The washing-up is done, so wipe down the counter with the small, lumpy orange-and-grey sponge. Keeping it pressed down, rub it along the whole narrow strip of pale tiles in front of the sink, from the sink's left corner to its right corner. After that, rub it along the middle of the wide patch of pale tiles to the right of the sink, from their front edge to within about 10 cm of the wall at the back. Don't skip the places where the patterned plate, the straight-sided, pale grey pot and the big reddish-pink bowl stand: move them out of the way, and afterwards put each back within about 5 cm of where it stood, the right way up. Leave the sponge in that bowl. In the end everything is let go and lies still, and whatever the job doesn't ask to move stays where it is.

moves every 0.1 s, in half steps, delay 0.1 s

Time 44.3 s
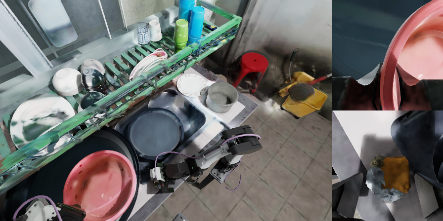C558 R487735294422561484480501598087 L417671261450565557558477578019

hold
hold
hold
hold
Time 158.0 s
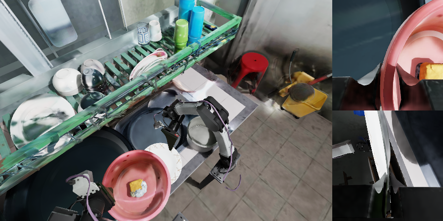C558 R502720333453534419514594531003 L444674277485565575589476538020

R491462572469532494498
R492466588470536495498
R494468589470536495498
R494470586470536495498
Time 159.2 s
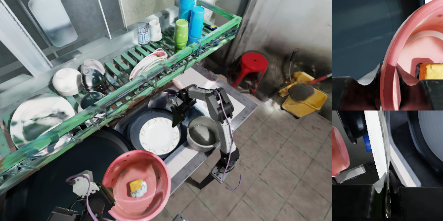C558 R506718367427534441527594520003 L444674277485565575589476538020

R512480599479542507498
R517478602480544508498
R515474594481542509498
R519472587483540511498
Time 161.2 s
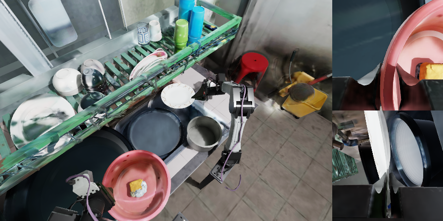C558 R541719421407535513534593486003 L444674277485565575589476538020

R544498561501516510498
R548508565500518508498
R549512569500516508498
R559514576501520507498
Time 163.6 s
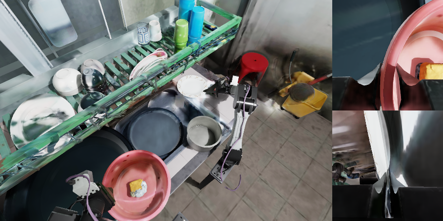C558 R566736447416535543529594481003 L444674277485565575589476538020

R507562502486504500498
R507560502486506500498
R507558502484506498498
R506558500484506498498
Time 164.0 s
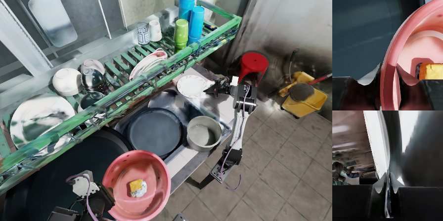C558 R566737448416534543529594482003 L444674277485565575589476538020

R506558500484506498498
R506558500484506498498
R508558500484506498498
R508558500484506498498
R507552499483506500498
R506550497484506498498
R506550497484506498498
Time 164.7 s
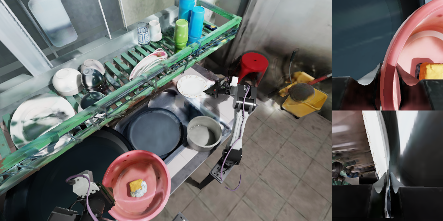C558 R566738448416533542528594482003 L444674277485565575589476538020

R506550497484506498498
R506550497484506498498
R506550497484506498498
R506550497484506498498
R506550497484506498498
R506548497484506498498
R506546497485506495498
R504548496485506495498
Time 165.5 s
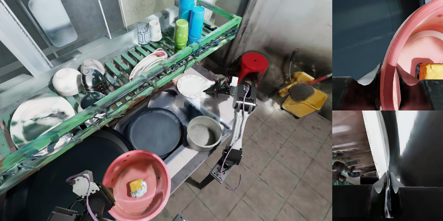C558 R566738448415532542527595482003 L444674277485565575589476538020

R506548494486506494498
R506546494486506494498
R506546494486506494498
R506548494486506494498
R506548494486506494498
R506546494486506494498
R506546494486506494498
R500500500500500500498
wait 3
R500504500497500497526
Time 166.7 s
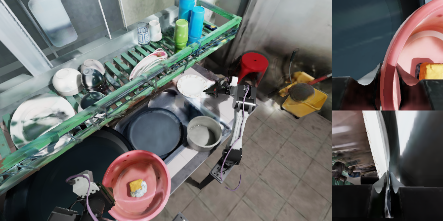C558 R566738448415532542527595482003 L444674277485565575589476538020

R501504499496500496526
R501504499495500491520
R500508494490500487500
R499508493489500486500
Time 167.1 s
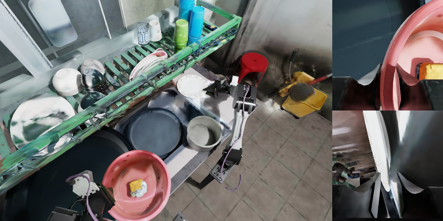C558 R566737449416533543528594481026 L444674277485565575589476538020

R502508493490500484500
R514508486493498481500
R527508479495498483500
R552506465495500480500
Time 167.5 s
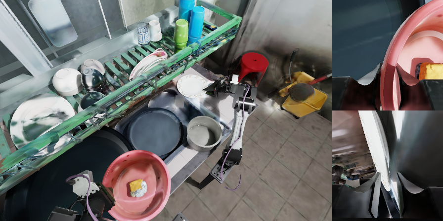C558 R567737449417538541532592478027 L444674277485565575589476538020

R572502454491500479500
R576480452491502481500
R570456458493502484500
R549440459499498484500
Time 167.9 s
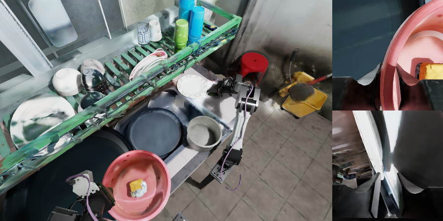C558 R575737445420544540536589474027 L444674277485565575589476538020

R533424463505496485500
R515412449513492476500
R503398436521488469500
R492390422526486464500
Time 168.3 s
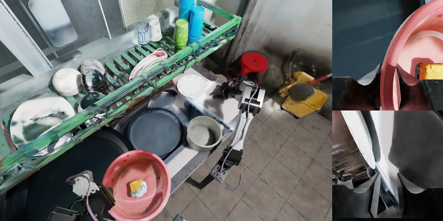C558 R581736438426555538546583468028 L444674277485565575589476538020

R486390419529482461500
R489412439528484471500
R483426439525482471500
R476436429521480469500
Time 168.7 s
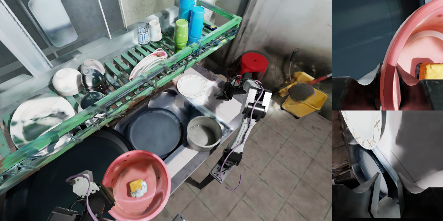C558 R582725428436566539562575476028 L444674277485565575589476538020

R473440434519482474500
R472428433522482471500
R475428430525480468500
R476436432522482474500
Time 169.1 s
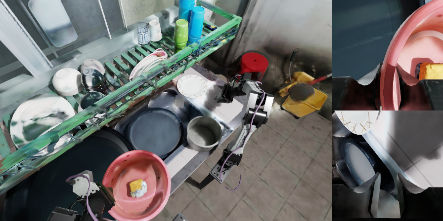C558 R581722417445575538575564482028 L444674277485565575589476538020

R475436427520480472500
R476440423521480469500
R475446424519482474500
R477446420519482474500
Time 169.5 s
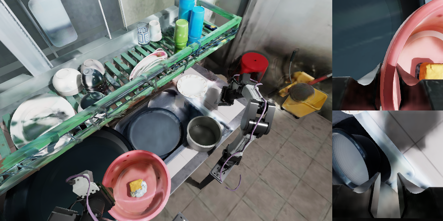C558 R579716407456581539585551490028 L444674277485565575589476538020

R479448417518482472500
R479452417518482472500
R481452413516480471500
R484454410515480472500
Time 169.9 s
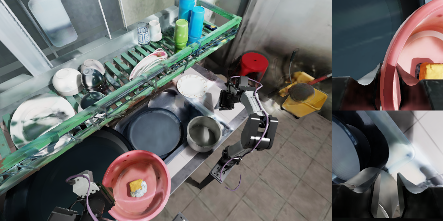C558 R577711395467585540593537497028 L444674277485565575589476538020

R487458411515480472500
R490460405515480472500
R494464406513480473500
R497468412513482476500
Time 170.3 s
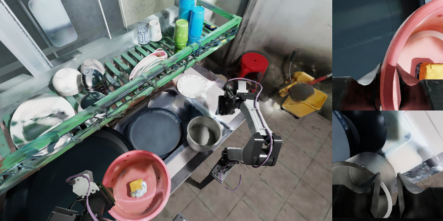C558 R575706382477588542597522506028 L444674277485565575589476538020

R497476433509486483500
R497484442509486486500
R497486450507486487500
R496486452509486489500
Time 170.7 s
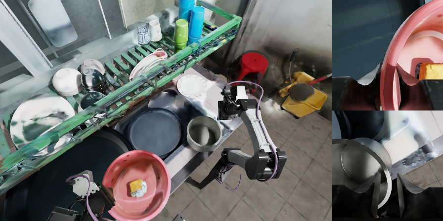C558 R575703373485589543599512511028 L444674277485565575589476538020

R495484457512488492500
R495486463510490493500
R495488469509490497500
R494494476507492499500
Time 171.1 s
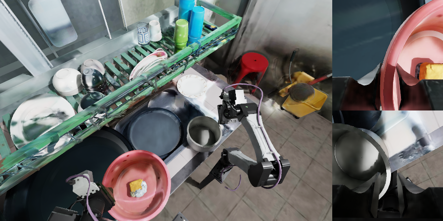C558 R576702368489589544599505515028 L444674277485565575589476538020

R492500480508492500500
R491504481508492500500
R489500486510492502500
R489494491511494503500
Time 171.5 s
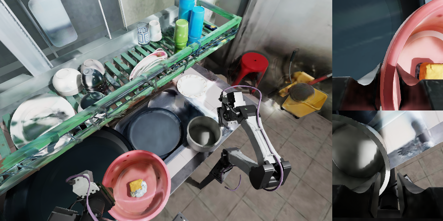C558 R576704365491590543599502516028 L444674277485565575589476538020

R490488496511494506500
R489486497513494507500
R487486498513494507500
R487486498511496509500
R487486498511496509500
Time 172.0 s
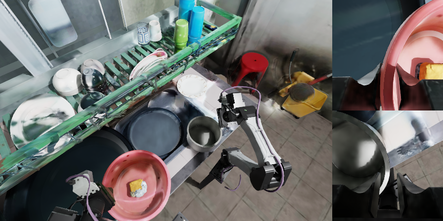C558 R576705365492590543599501517028 L444674277485565575589476538020

R487486498511496509500
R487486498511494509500
R487486498511494509500
R487486498511494509500
R487486498511496509500
R487486498511494509500
R489488500510496507500
R489492500508496506500
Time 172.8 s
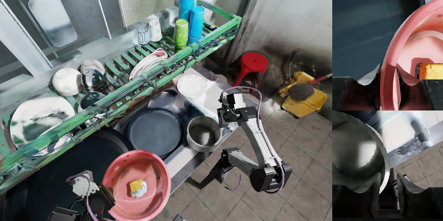C558 R576704365492589544599501517028 L444674277485565575589476538020

R489492500508496506500
R490492501508496506500
R490490501508496506500
R490490501508496506500
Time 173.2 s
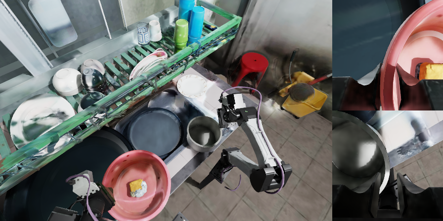C558 R576704364492589544599501517028 L444674277485565575589476538020

R490490501508496506500
R490490501508496506500
R490490501508496506500
R489492503506496506500
R489496503504496504500
R490498504501496504500
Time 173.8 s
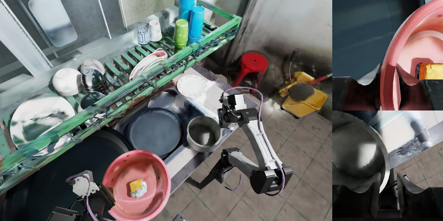C558 R576703364491588546599501517028 L444674277485565575589476538020

R490498504
R490498504
R491498503
R491498503
R491498503
R493498504
R491498503
R493498504
R493498504
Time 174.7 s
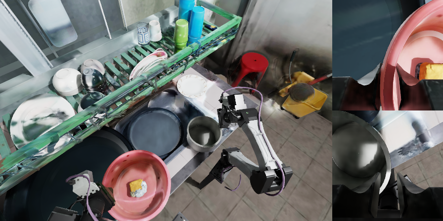C558 R576703364490588546598502518028 L444674277485565575589476538020

R493498504
R494498506
R496498504
R494498506
R496498504
R496498504
R496498504
R494506506503498503529
R491514505503498503529
R491528508503498503518
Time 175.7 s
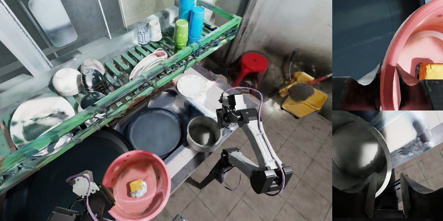C558 R576704364490588546598502518047 L444674277485565575589476538020

R490536512
R488542517506498503500
R487544521507498502500
R488542525508500503500
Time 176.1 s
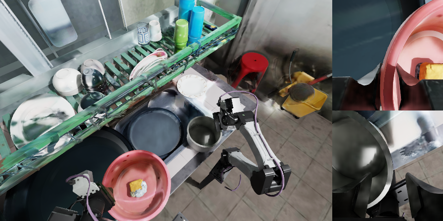C558 R575712363490590543598502519057 L444674277485565575589476538020

R489540527511502503500
R494522525511502503500
R494518525510502502500
R494514525510502502500
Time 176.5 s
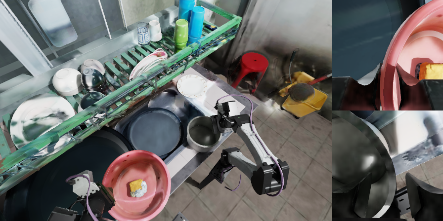C558 R574719364489590543598503520057 L444674277485565575589476538020

R495522521507502502500
R497516517506502500500
R497512517506502500500
R495510518507502502500
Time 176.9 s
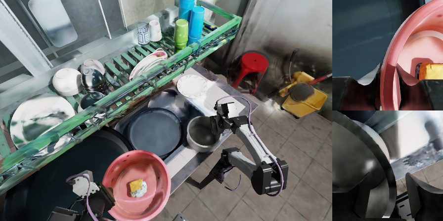C558 R574722365489589545598503520057 L444674277485565575589476538020

R495516515
R497514514
R497500514
R497488514
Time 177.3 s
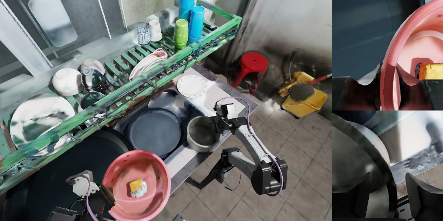C558 R574724365488588546598503520057 L444674277485565575589476538020

R498486513
R498488513
R498488513
R498488513
R498488513
R498488513
R498486513
R498486513
R498490510
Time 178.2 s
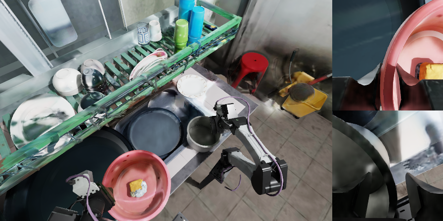C558 R574724366488588546598503520057 L444674277485565575589476538020

R498494507
R498494507
R498494507
R498494507
R498494507
R498494507
R500494506
R500496506
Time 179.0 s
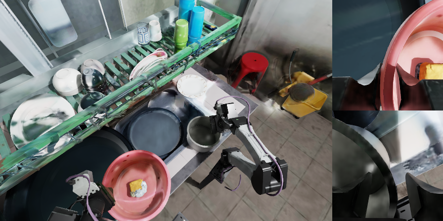C558 R574723366488588547598503519057 L444674277485565575589476538020

R501498504
R501498504
R501498504
R501498504
R501498504
R501498504
hold
R501498501501500499460
R500498500500500500460
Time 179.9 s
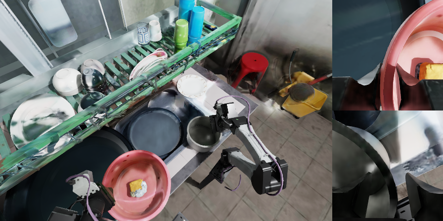C558 R573723367488587548598503519049 L444674277485565575589476538020

R500498500500500500460
R500498500500500500482
R501500499500500500492
hold
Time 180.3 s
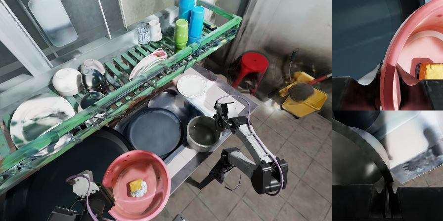C558 R573722367488587548598503519002 L444674277485565575589476538020

R501488499
R501476499
R498452504503500500499
R497430506504500502499
R493418510507498504499
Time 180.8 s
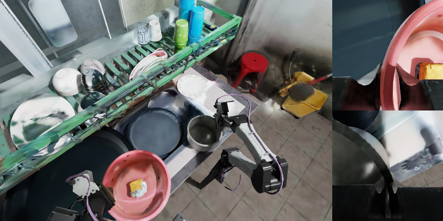C558 R574719368490587548598501518002 L444674277485565575589476538020

R490420510508498506499
R493456496501498504499
R496486482494498503499
R498506474487498501499
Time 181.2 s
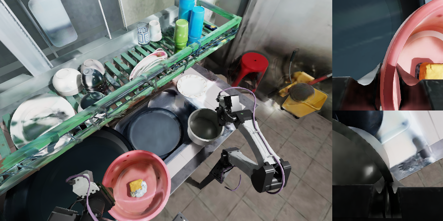C558 R574709371489584553598501518002 L444674277485565575589476538020

R498510474487498501499
R496508479490498501499
R496504484494498503499
R495502489
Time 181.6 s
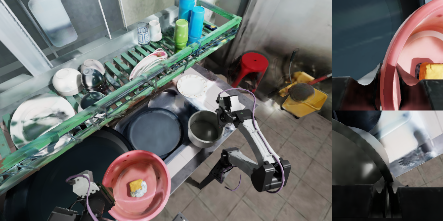C558 R574710369491587548598501518002 L444674277485565575589476538020

R495500489
R495500489
R495500489
R493500490
R493500490
R495500491
R493500493
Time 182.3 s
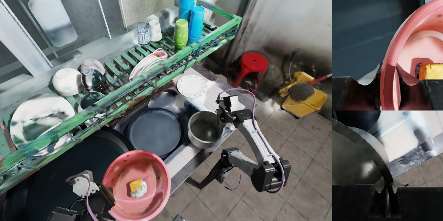C558 R574710368491587548598500518002 L444674277485565575589476538020

R493500493
R493500493
R493500493
R493500493
R493500493
R494498494
R494498494
R494498497
R494498497
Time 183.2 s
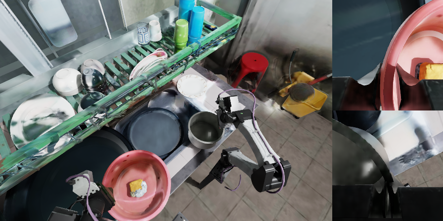C558 R574711367491588547598501518002 L444674277485565575589476538020

R496498498
R496498498
R494498500
R494498500
R494498500
R496498498
R496498498
R496498498
R496498498
hold
R508492514500504503499 L515498513500502500490
R519486532500508503499 L533498526
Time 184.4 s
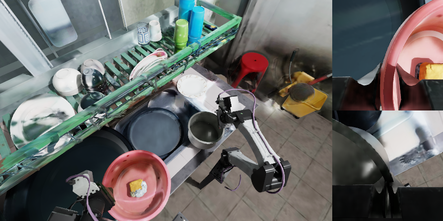C558 R574710367490588547598501519002 L444674277485565575589476538020

R535478555500514503499 L554496542500502500490
R546468575503516500499 L562494551500500503490
R549466583506516500499 L557490554500498506490
R550468588508514500499 L547496552500494506490
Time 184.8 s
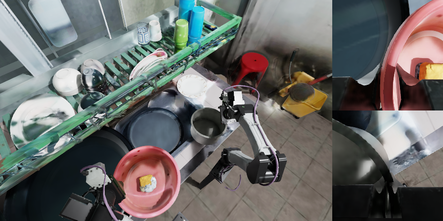C558 R580709373494590544600502510002 L455674284491565576591474533020

R551472592510516502499 L538504552500492506490
R554476595510516502499 L531506553500490506490
R538480575513510502499 L509502538501488507490
R541482575513510502499 L506504541503488509490
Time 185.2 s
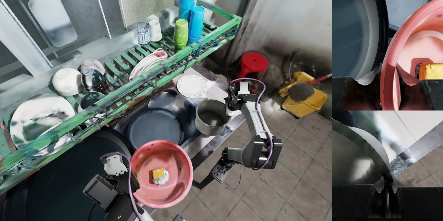C558 R588707384499590543600502499002 L466675292495566575592474530020

R546484578511514500499 L509510547504488510490
R559486591508518500499 L521514557505492511490
R548488576510514499499 L507504545507490510490
R549488575511516497499 L497510547510488513490
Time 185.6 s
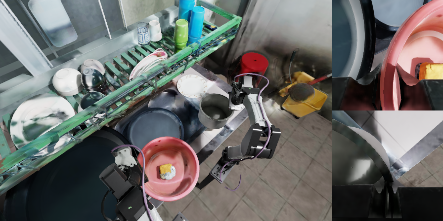C558 R594706393501590544600502493002 L474679298497568573592473529020

R553490576510518499499 L497520555510486513490
R566494589510524499499 L508534567510490513490
R556496574510520499499 L499516557512490513490
R556500571509520497499 L491514558514486514490
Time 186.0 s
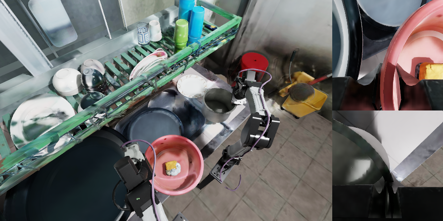C558 R600707402504590544599503486002 L479687304498570571592473529020

R559504571509522497499 L493518565515484516490
R570510582507526496499 L505530572515486516490
R561510564509522495499 L497516561515488513490
R555514555509520495499 L493514565518484513490
